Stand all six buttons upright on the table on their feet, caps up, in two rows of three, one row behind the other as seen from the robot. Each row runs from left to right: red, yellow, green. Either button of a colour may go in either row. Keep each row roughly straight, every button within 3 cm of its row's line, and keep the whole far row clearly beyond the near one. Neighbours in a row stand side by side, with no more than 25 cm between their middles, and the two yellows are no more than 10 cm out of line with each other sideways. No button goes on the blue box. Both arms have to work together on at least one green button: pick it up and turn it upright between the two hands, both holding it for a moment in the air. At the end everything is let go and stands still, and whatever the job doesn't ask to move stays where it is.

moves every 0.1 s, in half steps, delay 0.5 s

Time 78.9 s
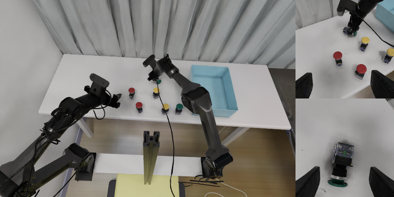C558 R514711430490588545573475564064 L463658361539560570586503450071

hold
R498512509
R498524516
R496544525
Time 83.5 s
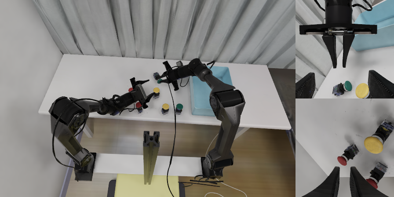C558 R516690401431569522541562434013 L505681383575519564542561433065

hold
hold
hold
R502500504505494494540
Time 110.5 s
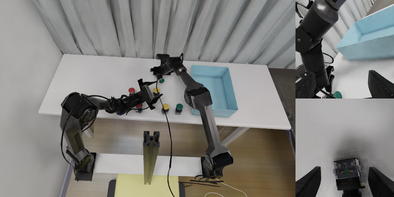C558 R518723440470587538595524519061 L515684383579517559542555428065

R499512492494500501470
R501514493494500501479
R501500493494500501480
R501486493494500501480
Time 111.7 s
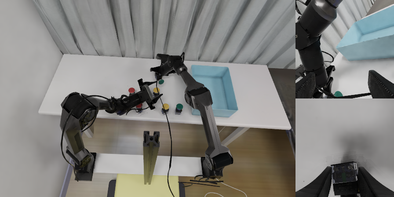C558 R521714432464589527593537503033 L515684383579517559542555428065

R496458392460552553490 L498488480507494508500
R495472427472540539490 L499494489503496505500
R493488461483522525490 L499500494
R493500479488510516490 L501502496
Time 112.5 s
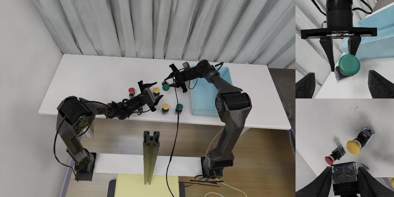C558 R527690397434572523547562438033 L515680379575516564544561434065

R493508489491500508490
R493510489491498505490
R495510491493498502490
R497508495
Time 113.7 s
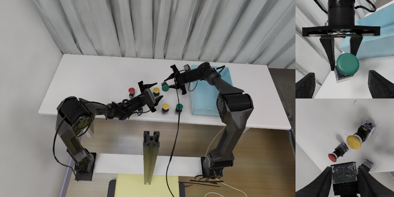C558 R526691396432570522542562434033 L515681379575517564543561434065

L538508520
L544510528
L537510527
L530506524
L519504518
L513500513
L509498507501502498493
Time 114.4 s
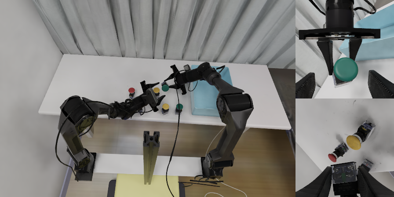C558 R526691396432570522542562434033 L520682381575516564543561434065

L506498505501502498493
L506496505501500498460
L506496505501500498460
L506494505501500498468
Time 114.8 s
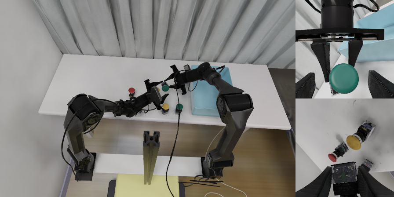C558 R526691396432570522542562434033 L523683383575517564543561433065

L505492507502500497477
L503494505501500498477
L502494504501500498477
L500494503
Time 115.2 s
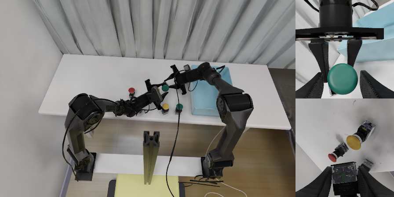C558 R527691396432570522542562434033 L524684383575518564542561433036

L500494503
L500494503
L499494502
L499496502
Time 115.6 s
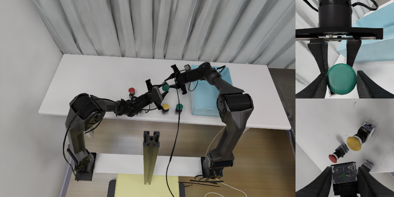C558 R527691396432570522542562434033 L524684384575518563542562433036

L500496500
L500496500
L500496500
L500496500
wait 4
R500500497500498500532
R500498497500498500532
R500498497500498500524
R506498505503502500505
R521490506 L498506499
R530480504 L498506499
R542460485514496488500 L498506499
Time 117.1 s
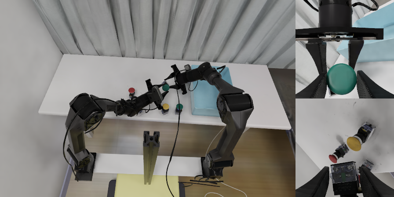C558 R526691395431570520543561434061 L524683384575517564543561434036

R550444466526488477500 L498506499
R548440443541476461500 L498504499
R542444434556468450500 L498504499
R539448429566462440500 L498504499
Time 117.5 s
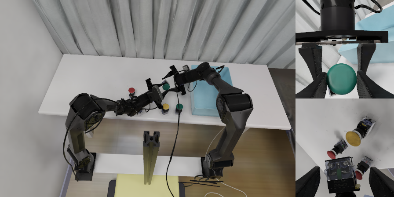C558 R526690395431569520542562434064 L524683384575516564543562434036

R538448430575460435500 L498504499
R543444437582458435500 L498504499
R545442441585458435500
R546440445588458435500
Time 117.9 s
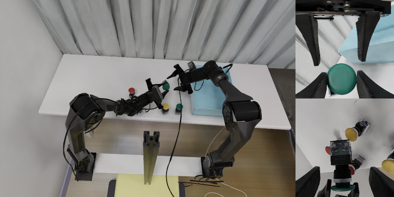C558 R533679384441577527563564455064 L524683384575516564543562434036

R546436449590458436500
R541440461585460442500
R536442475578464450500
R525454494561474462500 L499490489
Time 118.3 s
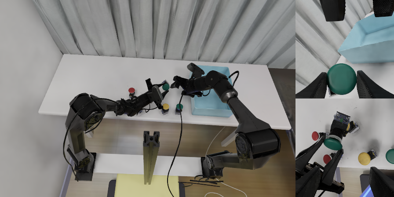C558 R537671370455579542586551494064 L524683384575517564543561434036

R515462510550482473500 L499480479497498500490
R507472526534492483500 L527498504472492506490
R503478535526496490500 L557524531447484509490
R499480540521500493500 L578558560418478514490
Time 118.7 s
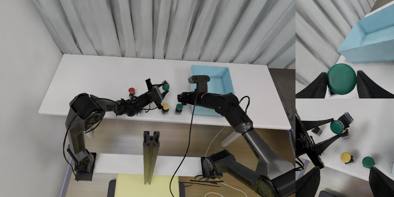C558 R543663355464570561593519533064 L524683384575517564543561434036

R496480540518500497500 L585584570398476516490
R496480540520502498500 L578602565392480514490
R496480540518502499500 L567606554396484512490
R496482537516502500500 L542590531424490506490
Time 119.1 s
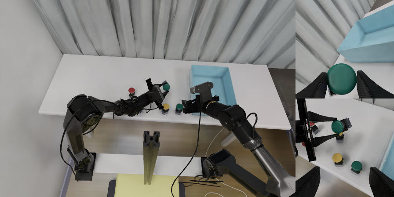C558 R545661352465565567591505542064 L527682385572524564544556430036

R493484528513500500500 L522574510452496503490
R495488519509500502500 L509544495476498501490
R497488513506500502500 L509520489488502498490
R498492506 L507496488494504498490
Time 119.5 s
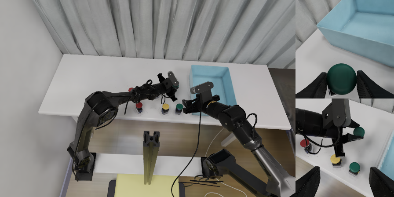C558 R546659354466563570591502542064 L542700398560564547553513416036

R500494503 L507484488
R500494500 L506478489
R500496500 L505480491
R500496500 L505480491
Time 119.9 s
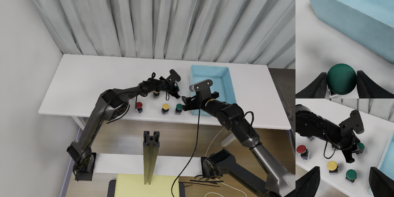C558 R545659357466561572591500542064 L543711401558571540556501417036

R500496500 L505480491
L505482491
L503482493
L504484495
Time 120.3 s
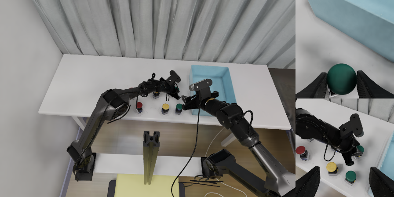C558 R545659357466561572591500542064 L543711400558571539555500417036

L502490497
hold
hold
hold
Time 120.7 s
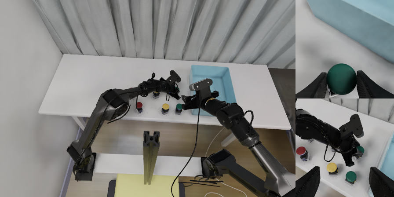C558 R545658357466560572591500542064 L543710400559571538555500416036

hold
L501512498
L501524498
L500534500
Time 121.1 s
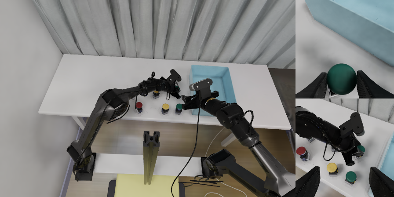C558 R545658357466560572591500542064 L544708399559571538554499416036

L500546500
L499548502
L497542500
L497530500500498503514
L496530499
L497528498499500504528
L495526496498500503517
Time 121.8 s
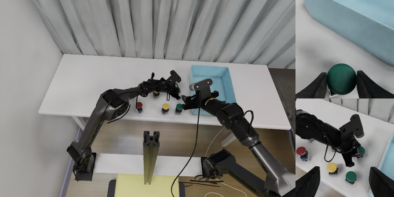C558 R545658357466560572591500542064 L544712399560570538554499416036

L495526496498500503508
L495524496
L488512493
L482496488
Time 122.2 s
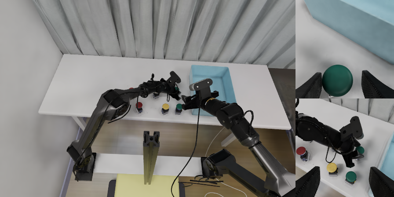C558 R545658357466560572591500542064 L544712400560570539554499416057

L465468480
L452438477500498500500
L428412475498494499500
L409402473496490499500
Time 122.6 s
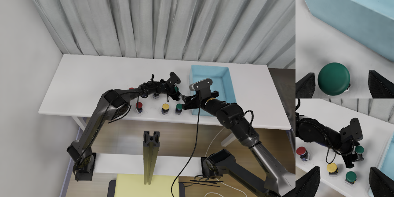C558 R545658357466560572591500542064 L543715399560571538554499416065

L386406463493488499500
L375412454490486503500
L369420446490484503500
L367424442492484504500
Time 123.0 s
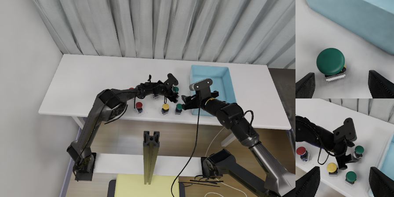C558 R545658357466560572591500542064 L536705394559571538555499416065

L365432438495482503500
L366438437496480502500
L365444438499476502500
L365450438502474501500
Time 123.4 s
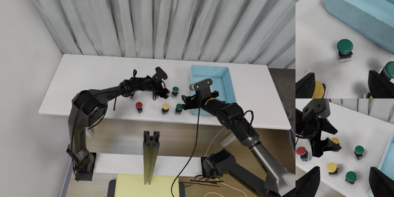C558 R545658357466560572591500542064 L516687387557571542562497421065

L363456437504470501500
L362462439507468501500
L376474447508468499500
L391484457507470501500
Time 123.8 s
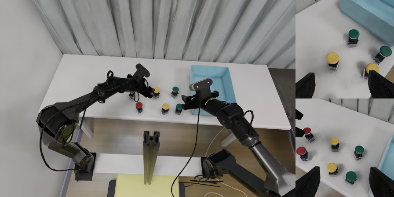C558 R545658357466560572591500542064 L497672378554569549569498427065

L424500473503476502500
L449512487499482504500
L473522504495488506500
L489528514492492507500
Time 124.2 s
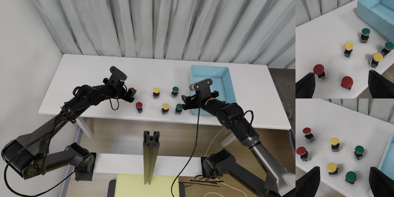C558 R545658357466560572591500542064 L474659365548561563579501439065

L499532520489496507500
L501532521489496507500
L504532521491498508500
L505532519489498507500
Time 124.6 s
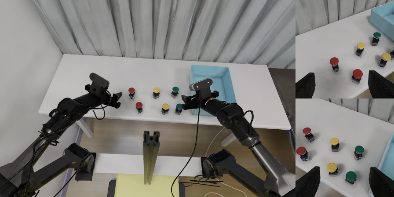C558 R545658357466560572591500542064 L463655359542556572585502448065

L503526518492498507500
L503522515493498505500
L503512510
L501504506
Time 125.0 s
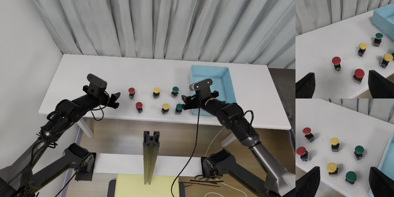C558 R545658357466560572591500542064 L463655359542556572586502449065

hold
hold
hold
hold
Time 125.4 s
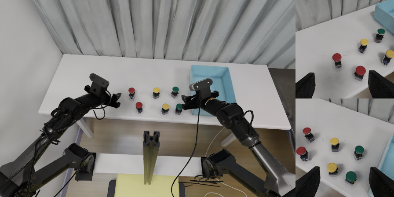C558 R545658357466560572591500542064 L463658361539560570586503449065

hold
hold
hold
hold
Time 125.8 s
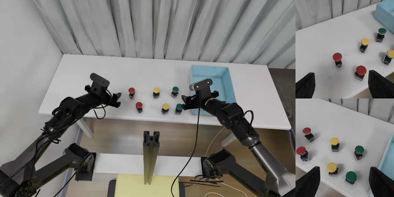C558 R545658357466560572591500542064 L463658361539559570586503449065

hold
hold
hold
hold
